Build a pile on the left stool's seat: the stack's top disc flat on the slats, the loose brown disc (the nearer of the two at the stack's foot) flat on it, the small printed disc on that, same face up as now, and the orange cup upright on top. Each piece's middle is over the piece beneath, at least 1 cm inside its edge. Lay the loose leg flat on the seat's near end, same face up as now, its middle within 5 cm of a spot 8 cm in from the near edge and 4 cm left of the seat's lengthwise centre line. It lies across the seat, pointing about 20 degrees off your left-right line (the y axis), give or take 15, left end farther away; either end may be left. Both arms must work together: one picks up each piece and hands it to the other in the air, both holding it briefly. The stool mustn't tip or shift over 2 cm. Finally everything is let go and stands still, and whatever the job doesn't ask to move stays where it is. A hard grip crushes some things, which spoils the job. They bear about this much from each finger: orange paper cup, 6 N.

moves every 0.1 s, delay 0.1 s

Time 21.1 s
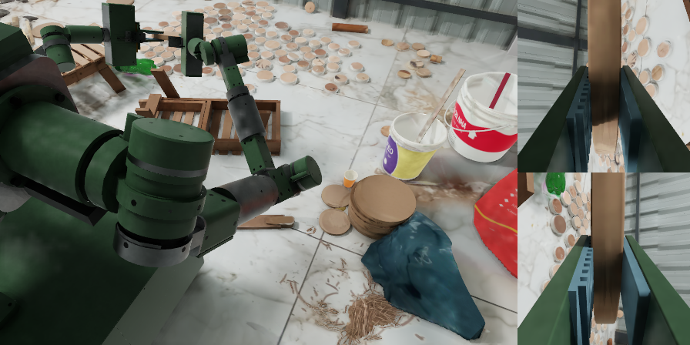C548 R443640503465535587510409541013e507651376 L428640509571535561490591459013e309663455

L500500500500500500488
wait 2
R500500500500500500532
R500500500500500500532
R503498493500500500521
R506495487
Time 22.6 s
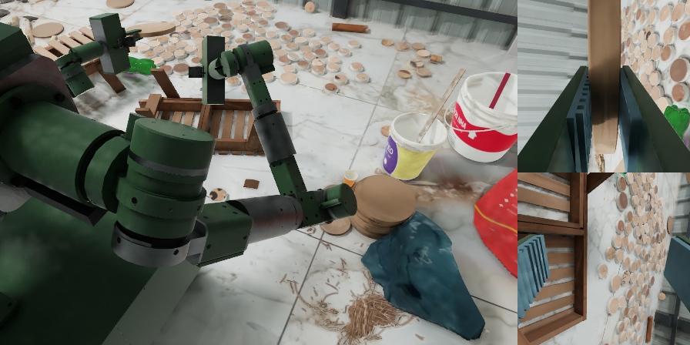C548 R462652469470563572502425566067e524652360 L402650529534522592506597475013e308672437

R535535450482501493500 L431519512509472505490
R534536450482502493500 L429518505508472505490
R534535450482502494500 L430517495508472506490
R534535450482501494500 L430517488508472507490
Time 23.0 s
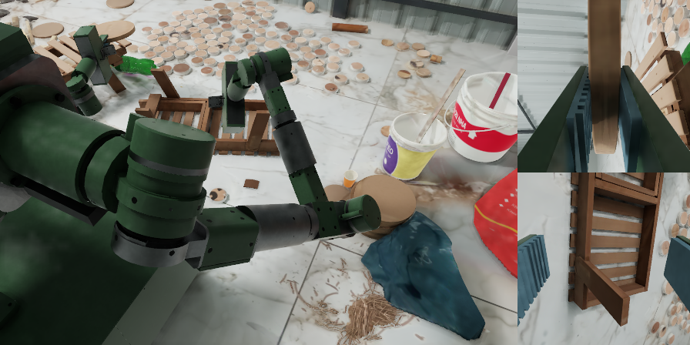C548 R477667448478582553497445584067e533650351 L372657534492509599506599491013e307676426

R535535450482501493500 L444520487505478507490
R535536450482502493500e509501478 L458524489503483505490
R534536450482502493500e507502478 L477522495502491503490e502502490
R533536449481502493500 L491518501501497501490
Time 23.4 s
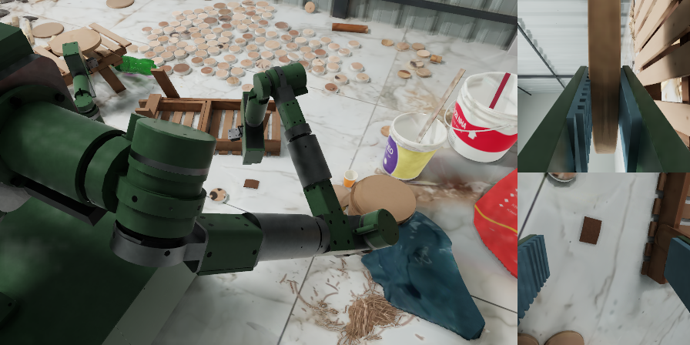C548 R491682427488595530494469595067e538649342 L350666529463500593500600499013e307677420

R533535451482502494500 L497510502
R532537453483501494500 L499502501
R523540465488501495500
R513541479493501497500
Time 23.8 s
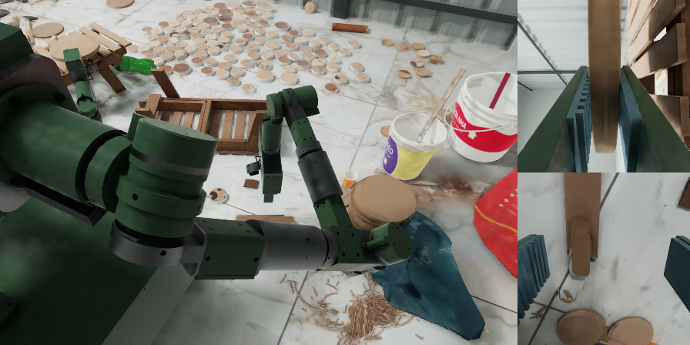C548 R504697407498600505494495600067e541649334 L349669530461500592499600500013e307678419

R506532489496501499500
R502521496
R501510499
R501503499
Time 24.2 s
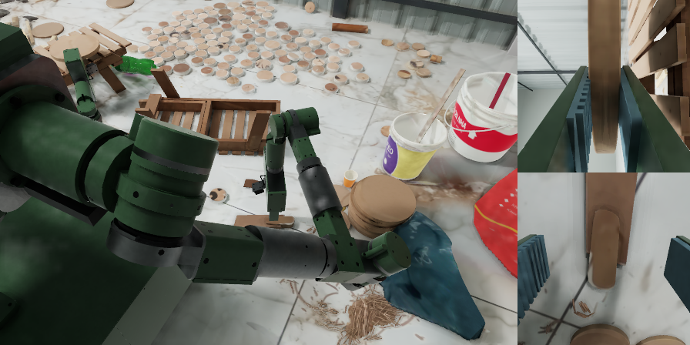C548 R507709403499600500495500600067e540651329 L349669530461500592499600500013e307678419

hold
hold
R499509501 L499507503
R499517502500502499500 L498514506
R499530502500503499500 L497523509
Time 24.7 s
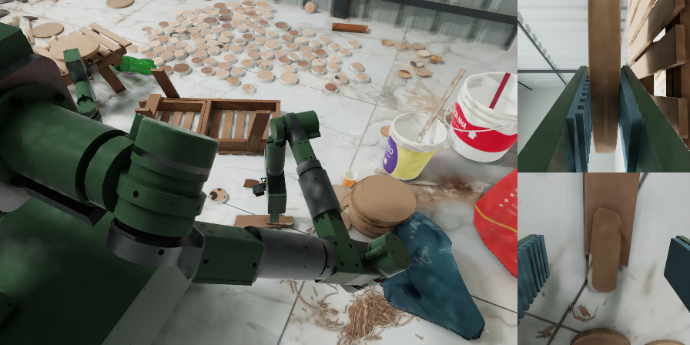C548 R507712403500600500496500600067e540652328 L349671530461500592500600500013e307678419

R498540503500503500500 L496530512
R498532500 L497523507
R499520499 L499513502
R500509500500500500460 L500506500500500501524
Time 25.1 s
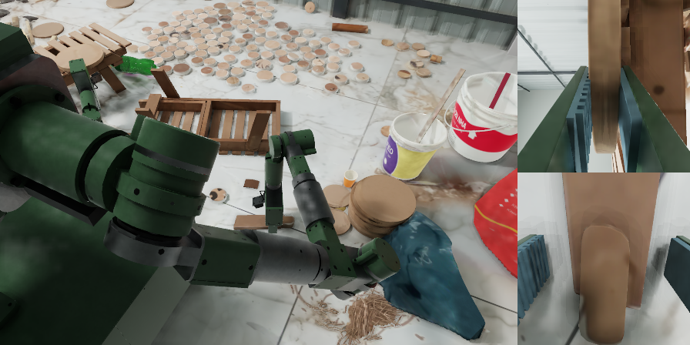C548 R507725404500600500500500600067e537655327 L347681534462500592500600500013e307677421

R500503500500500500460 L500502500499500501524
R500501500500500500460 L500500500499500500514
R500500500500501500460
R500500500501500500460
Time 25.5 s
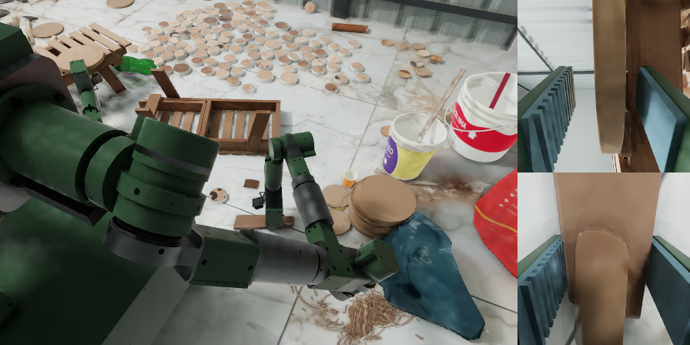C548 R507726404500600500499500600042e536655327 L348681534462500592499600500036e307677421

R500500500500500500460
hold
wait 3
R500492500 L503500494500503500500
R500485500 L506499487500506500500
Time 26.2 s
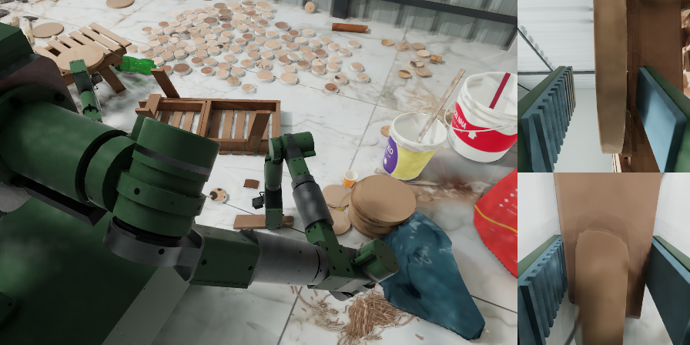C548 R507726404500600500500500600042e536655327 L348681533462500593499600500036e306677420

R497469503501500500490 L513498479501513499529
R495454506502499500490 L520495474501518497529
R484450519506497500490 L530490481501524490514
R472451530508496500490 L540484490502529484500
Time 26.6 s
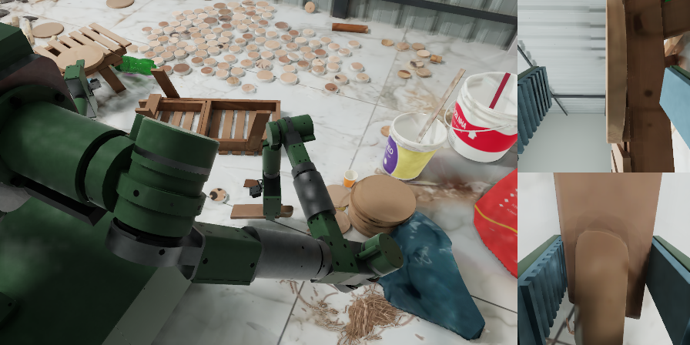C548 R505712406500600502499498600042e538653331 L355679525483500599504600501065e294677416

R461460539511495501490 L543481485500531482500
R456468545513494500490 L544480477498532481500
R455472546513494499490 L542481466496532481500
R453471547513493500490 L540481457494532482500
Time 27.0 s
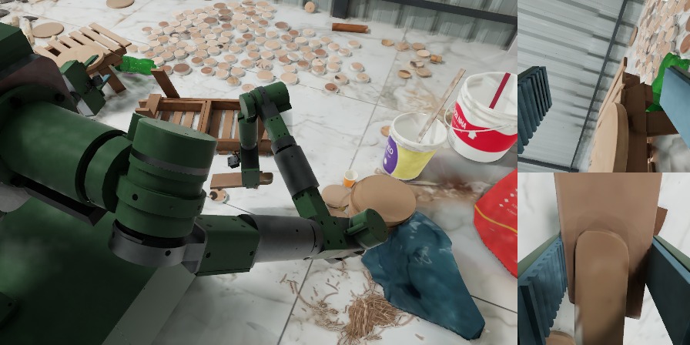C548 R489696422500598518492482598041e533653345 L374671517529499596532594491065e275672420

R453471547513493500490 L534482448491532484500
R453471547513494499490e470501539 L530482442490531486500
R453471546513494498490e467500538 L522483439489529488500
R452472545513494498490 L516484438489527489500
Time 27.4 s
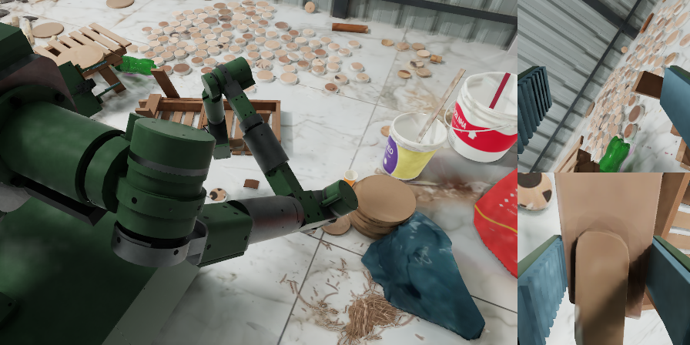C548 R469684442498593537482464591041e522652361 L389663495569499572543581460065e257663426

R453472546513494498490 L508489454492519493500
R453471546513494498490 L503494470495512497500
R454471545513495498490 L501497486497506499500
R453471546513495498490e460495527 L500499496e498500496
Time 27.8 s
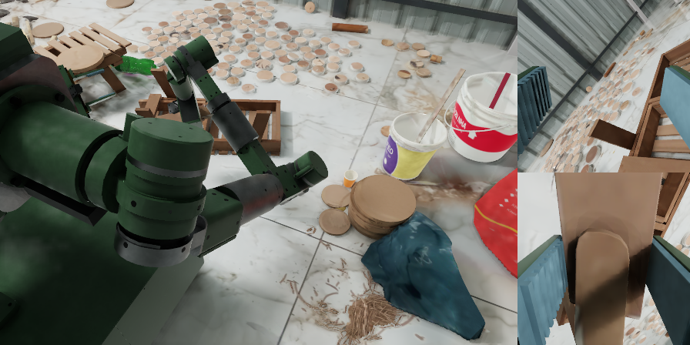C548 R450672461497584554474447581041e509649376 L393658477585498553538571441065e248656429

R453471546513495497490e456496524 Le501503495
R453472544513495497490
R457473541512495497490
R462475537511496497490e462494515
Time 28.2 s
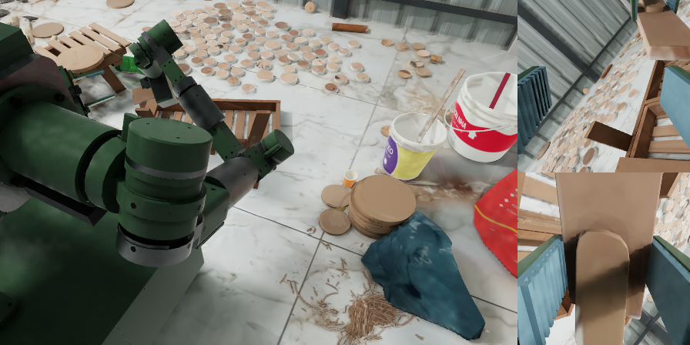C548 R431661481496573569466434568041e493646387 L393659476586499552537571440065e248656428

R473482525507497498490e467501506
R481491513504498500490
R491495506
R498498502
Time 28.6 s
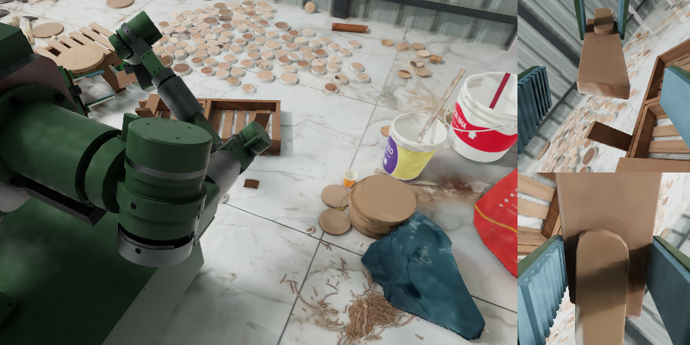C548 R421655490495566575462429559041e483645390 L393658476586499552537571440065e248656428

hold
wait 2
L507499505
L514499510
L522497515500500499500
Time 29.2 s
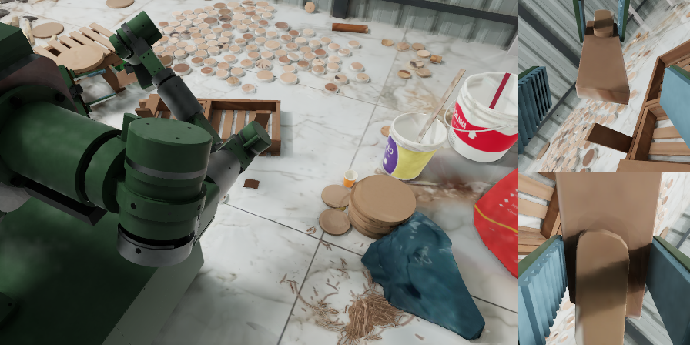C548 R421655490495566575462429559041e483645390 L395658478586499552537571440065e250657429

L527497517
L522497514
L517498511
L509499506501500499460
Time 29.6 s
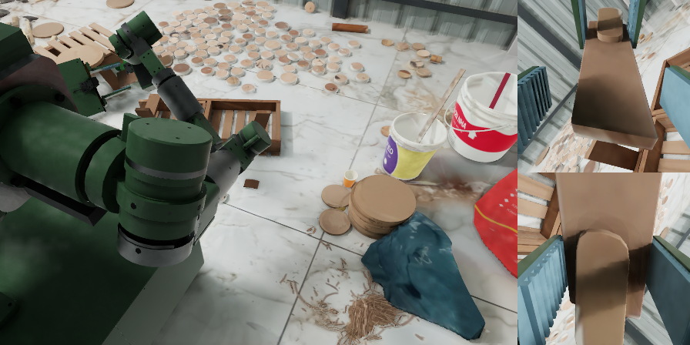C548 R421655490495566575462429559041e483645390 L404657484585498552538571441065e258661433

L504499502501500499460
L501500500500500500460
L500499501500500500460
L500500500500500500460
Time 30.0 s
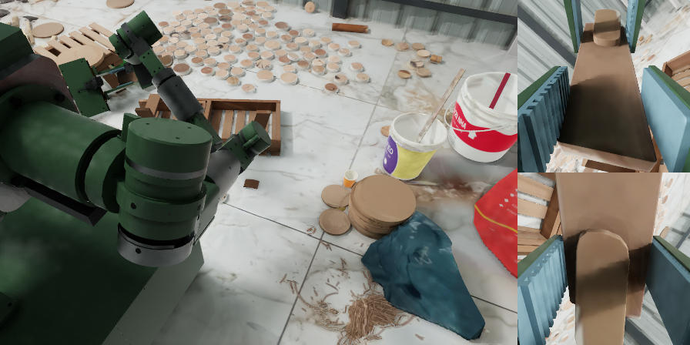C548 R421655490495565575463429559041e483645390 L406657484586497551538571440042e261662434

L500500500500500500460
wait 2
R500500499500500500526
R500500499500500500526
R501495494500500500520
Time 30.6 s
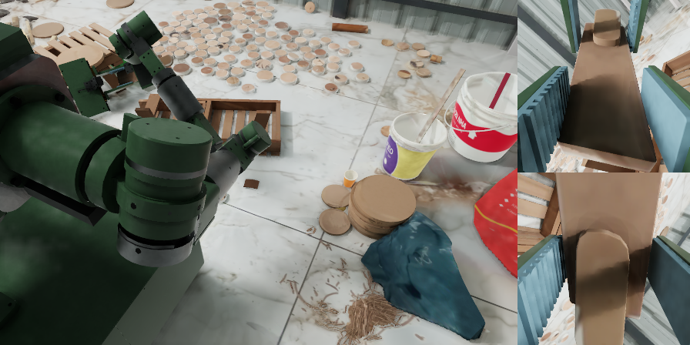C548 R421655490495565575462429559056e483645390 L406657484586497551538571440041e261662434

R501490488e492507495
R505486478499501500520e494510492 L495501506498496500490
R509485469498501501520 L489501511497493500490
R524499468495501501507 L474503522493487499490
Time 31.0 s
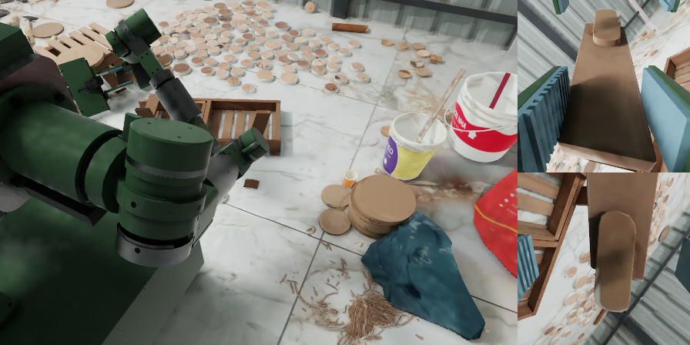C548 R422650484496566575462430560083e483647388 L404658487584499555540570441041e260662433

R538514468492502501500 L460504533490480498490
R547523465490502501500 L450505536488476496490
R552527463488503501500e527519472 L444505536488474494490
R554527462488503501500e527518469 L439506532488473493490e505513463
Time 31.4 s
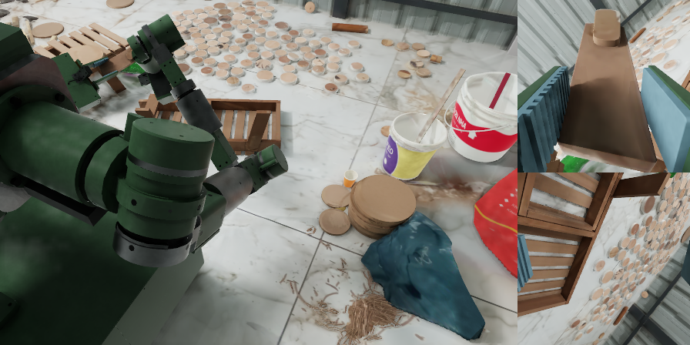C548 R438655469496575566465437569086e492652381 L386659500563505577560560447041e259664426

R553528461488503502500 L437505528489473493490e509514462
R554528461488503501500 L436506523490473491490
R553527462489503501500 L434505520491473490490
R554527461489503501500 L432506514491472490490
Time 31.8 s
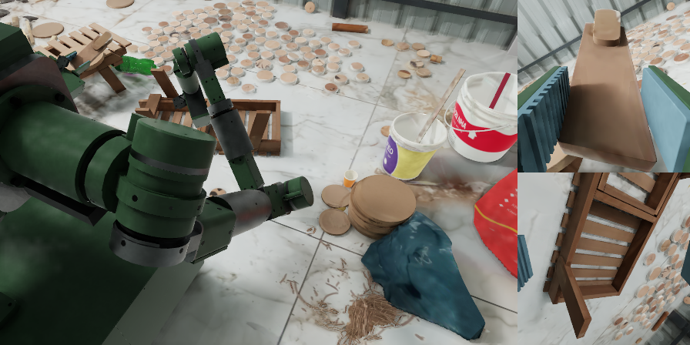C548 R460666453497585552469449580086e505658368 L359661512529513595584544469041e263669412

R554527461488503501500 L432505510492472489490
R554527462488504500500 L433505504494472488490
R553527461488504500500 L431505500495471488490e533512470
R553527460489503500500 L431505495496470487490e537511472
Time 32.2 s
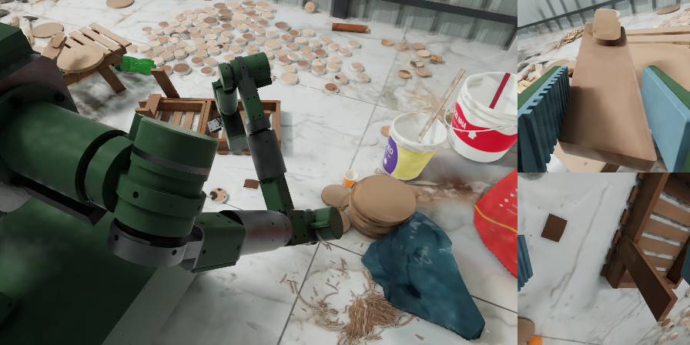C548 R482677437498593538472463589086e517660353 L329663516490521597596527504041e272674401

R553526460489503501500 L432505490497469486490
R553526460488504501500 L435505485499469486490
R553526460488504500500 L438504482501469487490
R552526461489503499500 L454511486501477491490
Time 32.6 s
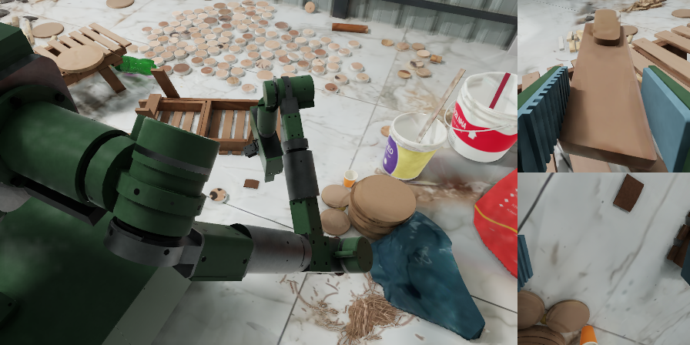C548 R504688421498598522476478595086e528659338 L300665511453530583588509547041e286677393

R552526461489503499500 L469517491501484493490
R551525463489503500500 L483517497500492496490
R551526465489504500500 L492516501
R543527480493503499500 L498509501
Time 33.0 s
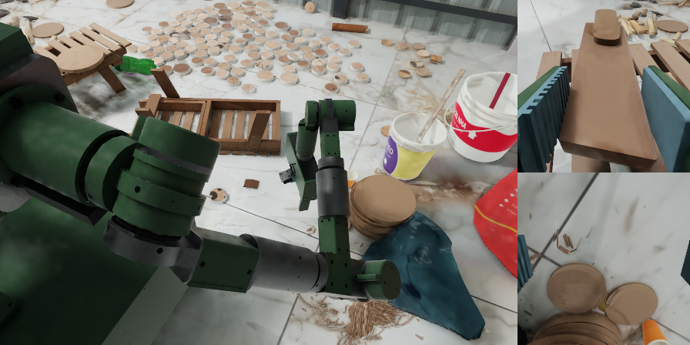C548 R527699405500600505480495598086e536655325 L288671508439534572577500564041e292678391

R537528492497501499500 L499502500
R524521499
R515515501
R507507501
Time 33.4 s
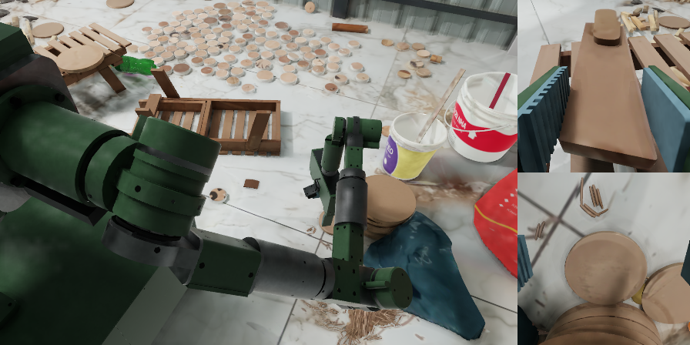C548 R540709402500600501482499598086e539654321 L288673508439534572577501564041e291678390

R502502500
hold
hold
R500506500 L497504503
R501513500 L495507505500499500490
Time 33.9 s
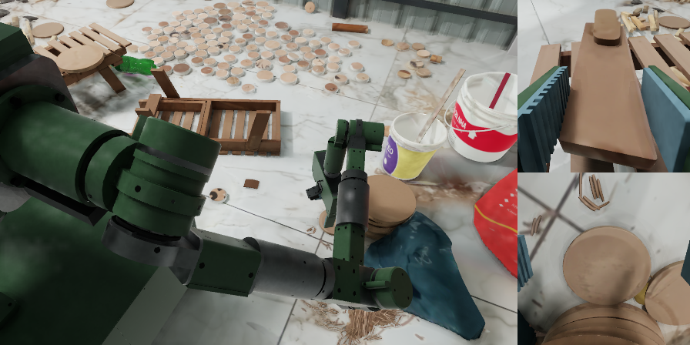C548 R542711402500600501482499598086e538654320 L287673508439534572577501564041e291678390

R501526501 L494511505
R501535502500501501500 L495515505500499500490
R504528501 L497513503
R507518501 L500509501
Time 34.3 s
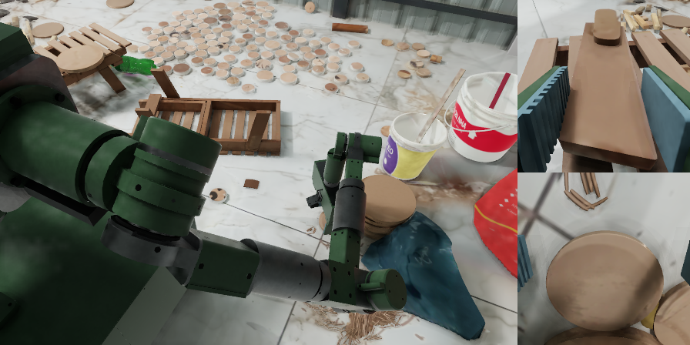C548 R543721402500600501483499598086e536655320 L285678511438534571576501565041e290678391

R509511501 L500505500500500500522
R509507502 L500501500500500500522
R505504501500500500460 L500500500500500500516
R501501500500500500460
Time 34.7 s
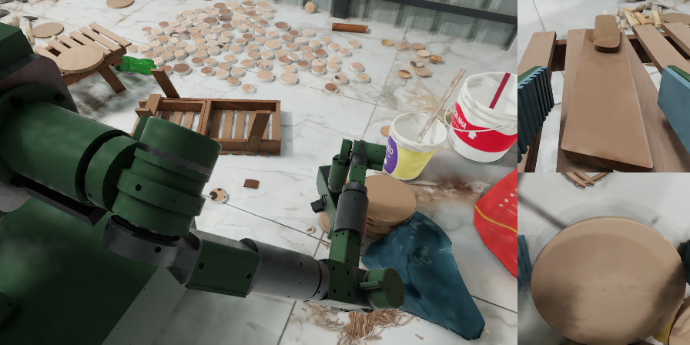C548 R546726403500600501483499599085e536656320 L285679511438534571576500565062e290678390

R500500500500500500460
R500500500500500500460
R500500500500500500460
hold
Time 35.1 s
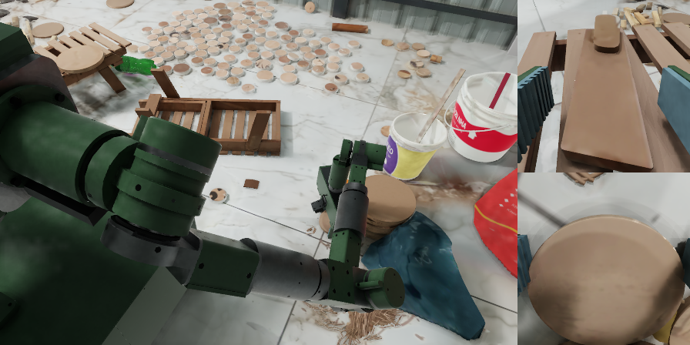C548 R546726403500600501483499599083e536656320 L285679511438534571576500565062e290678390

R493496500 L501493498
R487492499 L503485497
R480481498 L509475498499503503474
R475472497 L514468500497507505474
R479461502500501500490 L525478509494516513488
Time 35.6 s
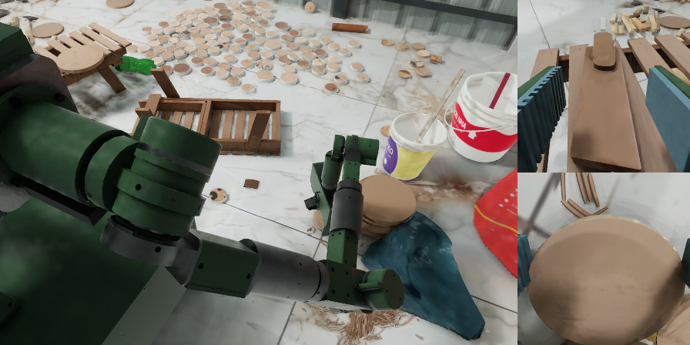C548 R540721402500600500483500599083e536656321 L288672510439533572578505563044e289678392

R482451506501503501490 L535490517491524521500
R472455520505509502490 L540496517491527525500
R460464531507514503490 L542495515492527525500
R452469538507516505490 L545495512494527527500
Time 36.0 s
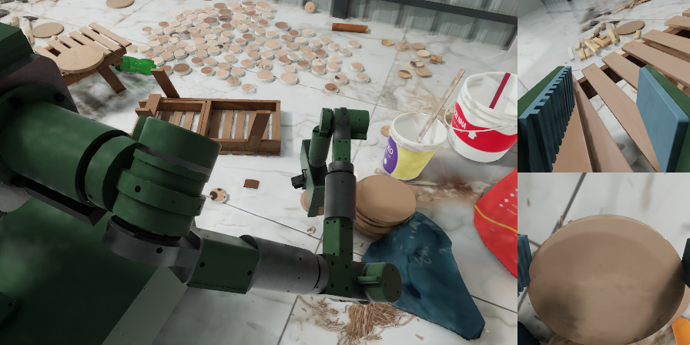C548 R529703408498600504494495600083e534656326 L302666516458527587587537531037e279676398

R451469540508518506490 L548495510496527528500
R449470541508518506490 L550495505498526528500e474489521
R449470540507517506490 L551495502500526528500e477489523
R449471540507517507490 L553495498502526529500
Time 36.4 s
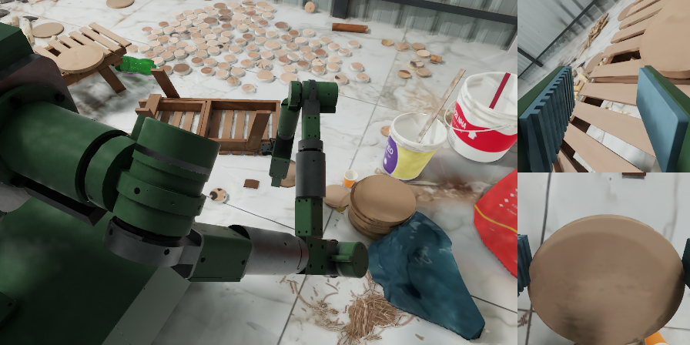C548 R508690424492598516522486597083e523660341 L324664519485520597569572495037e267671407

R450473540507518508490 L552494495504525529500
R448474541507518509490 L554494490507525529500
R447474542507517509490e467498535 L554494486509525528500
R446476542506517510490e466497533 L554494481511524528500
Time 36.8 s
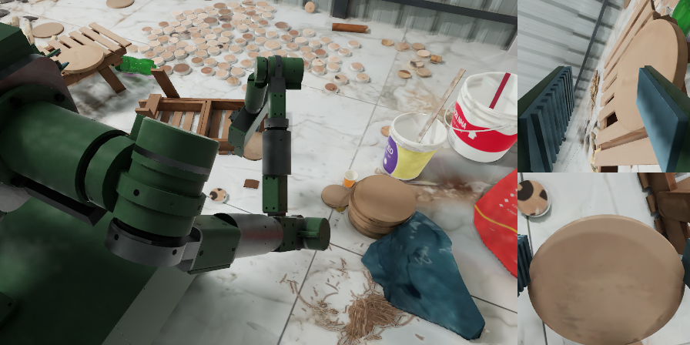C548 R486679441487595529550481585083e508662357 L347662516516513598526595483037e258665419

R447477542506517510490 L554494478513524527500
R446479542506517511490 L553494472515523526500
R446479542506517512490 L552494468518523525500e499492520
R446480541506517513490 L551494464520523524500
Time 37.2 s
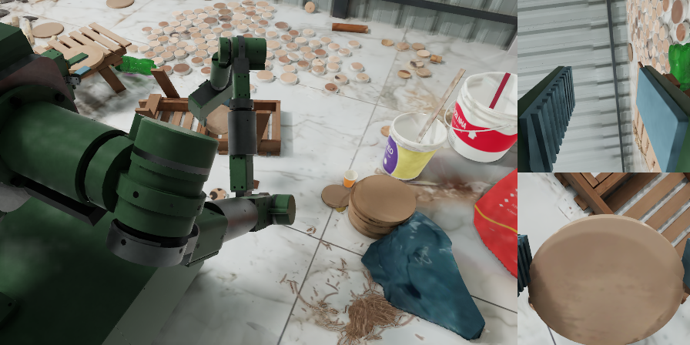C548 R464670459482589542573483566083e491661370 L370659505546506589482598502037e255660430

R447481541505517513490 L548494461521522522500
R445481542504516514490 L543494458522520519500e502500504
R445480542505515514490 L537494459522519517500e503504495
R445480541505515514490 L525497469515513511500
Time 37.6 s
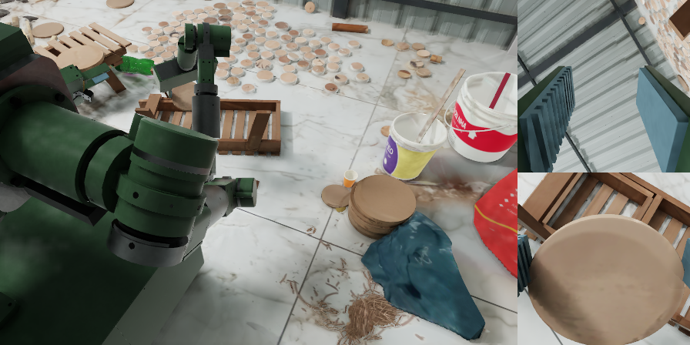C548 R442662478477581553590496544083e472657378 L390657488571499570459581542037e255658435

R446480540504515515490 L514498482509507505500
R450481537503513515490e478483515 L507499492505503502500e501506488
R455483534503511513490e488483515 L502500498e501508482
R471489523502507508490 L500502498
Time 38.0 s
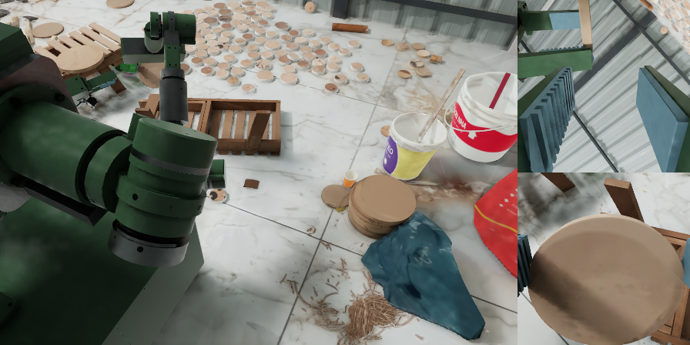C548 R420654494473573563596515524083e458651384 L396656481578497562458572556037e256660433

R482492514502505505490
R492497506501502503490e505497504
R498499501e510499504 Le500502493
Le500502493
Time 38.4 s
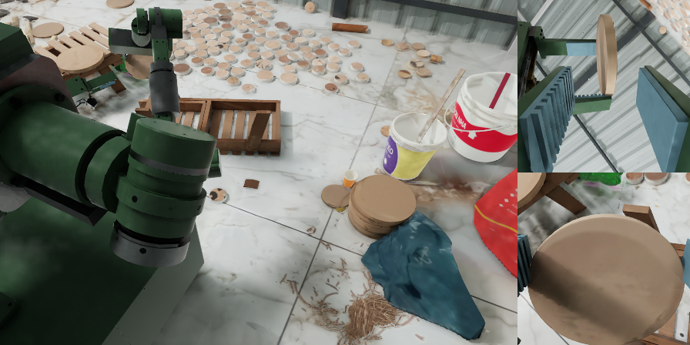C548 R413651499471569566596522519083e456648386 L396656481578497563458572556037e256661431

hold
hold
hold
L505500507502503499500
L510500513504506497500
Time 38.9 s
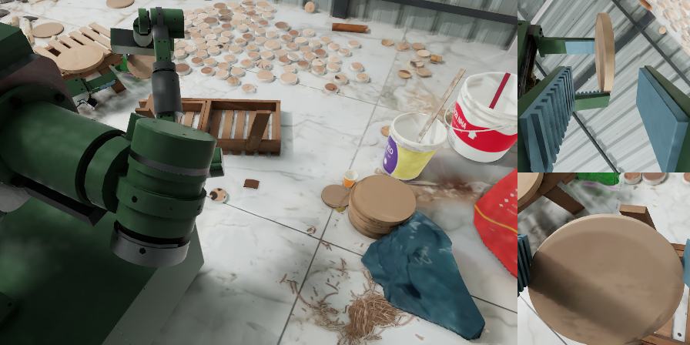C548 R413651500471570566596522519083e457648386 L396657481578496562459572556037e257661431

L518499521506507495500
L525498525506508495500
L521496520504504497500
L516495512e516506505
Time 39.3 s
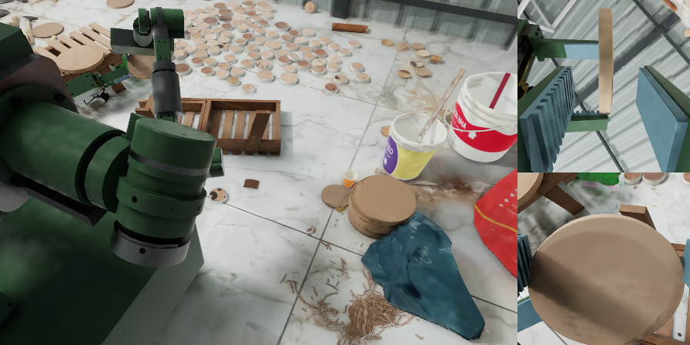C548 R413651500471570566596522519083e457648386 L404656490583487554469570564037e260659440

L509498505501500500463
L503499502500500500463
L501500501500500500480
L501500500500500500493
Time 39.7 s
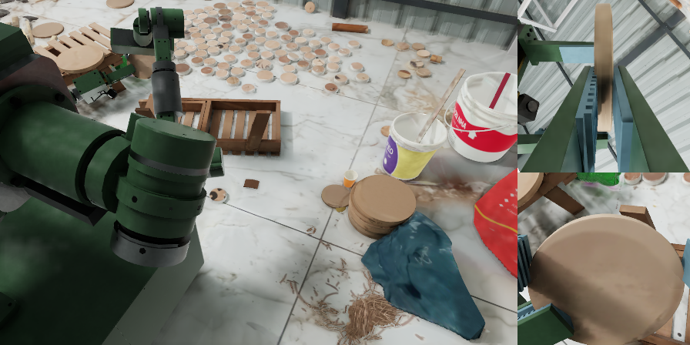C548 R413651500471569566596522519083e457648386 L407656492584486553470570565009e264660441

L500500500500500500493
L500500500500500500493
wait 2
R500500500500500500514
hold
R502493497e516497506
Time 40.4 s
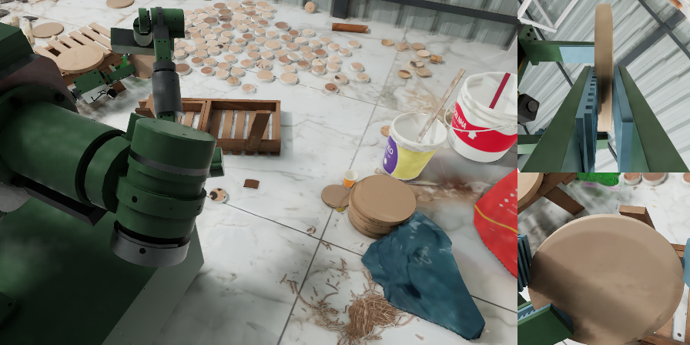C548 R413651500471569566596522519087e458648387 L407656492584486553470570565009e264660441

R504487494e521495508
R510482488499500498484 L495501508498497499492
R513479482498499498484 L490502516495493498492
R519496476496497496493 L477504530489485494492
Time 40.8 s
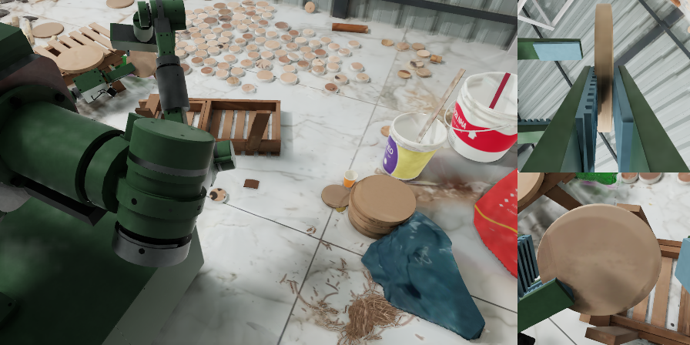C548 R416646496472571565596521519077e464647389 L406656494582487556468571563009e265661439

R524516471494496493500e528506496 L465506541484478490492
R529530463491495491500e533510492 L452507542483473487492
R534536458489494489500 L443507541483471484492
R535539456488493489500 L436508532484471482492
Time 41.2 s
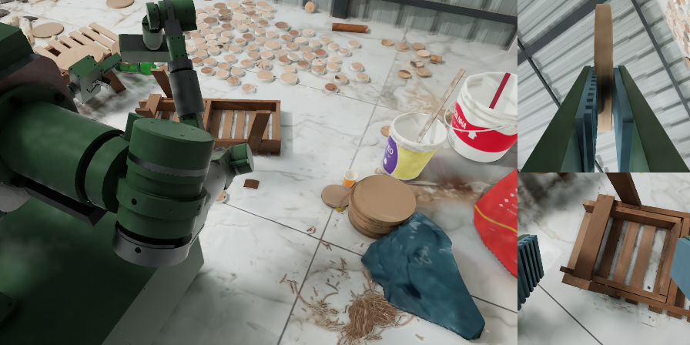C548 R426652482476580555596513523073e474649387 L389658511556490582464587534009e269669426

R534539455488493490500 L433507525486470481492
R534539455488493490500 L431508514490470480492e528516453
R534539455487492490500 L430507506492470479492
R534538456487492491500 L446514500495477483492
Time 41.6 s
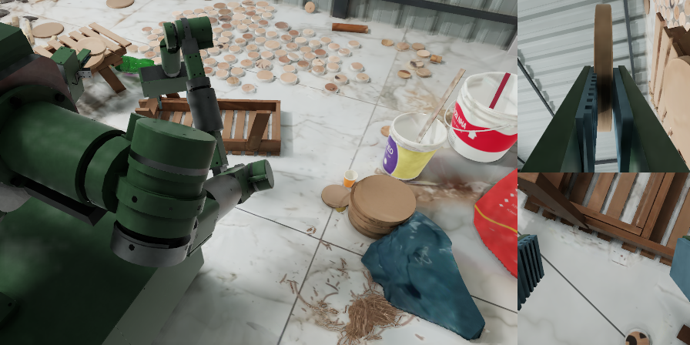C548 R440669463484591537594503533073e484655380 L360661521512497599484599505009e279675409

R534537456488492492500 L461519499498484487492
R533537456487492492500 L480518501499492494492
R534539454486492492500 L493517503499497498492
R533540456487492493500 L499510502
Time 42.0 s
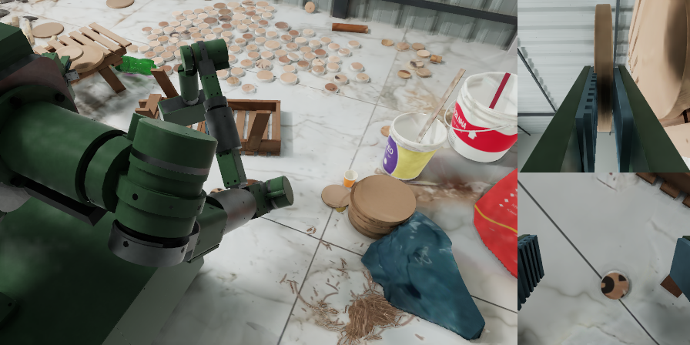C548 R455685444493598517590499545073e494659371 L345667521491500600499600500009e285677401

R532540459488492494500 L500502500
R522541471491494496500
R514543481494497498500
R506532491
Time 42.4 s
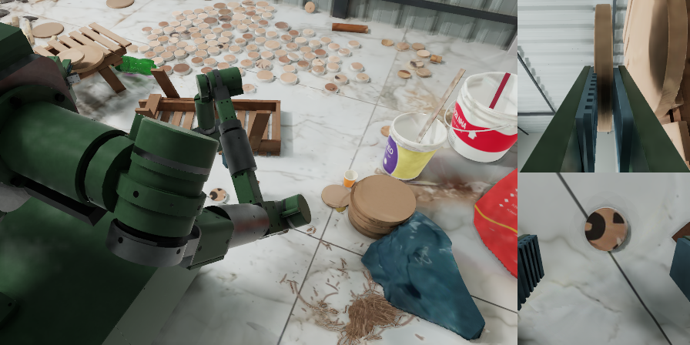C548 R466702429499600502584499554073e502663361 L345670521491501600499600499009e285677401

R502520497
R501509499
R500503499e504499500
Re504498501
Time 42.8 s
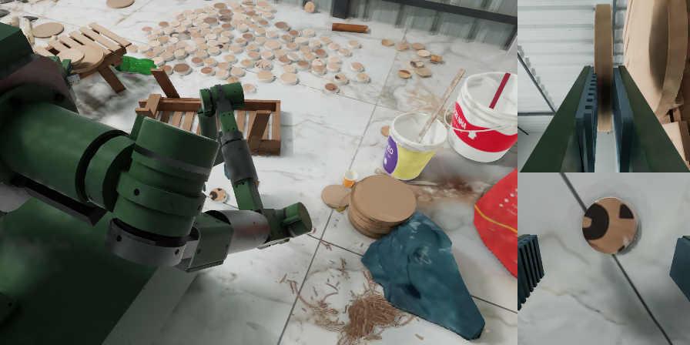C548 R466709427500600500584500555073e502665358 L345670521491501600499600499009e285677401

hold
hold
hold
R501508501 L499506503
R502517503 L498511507
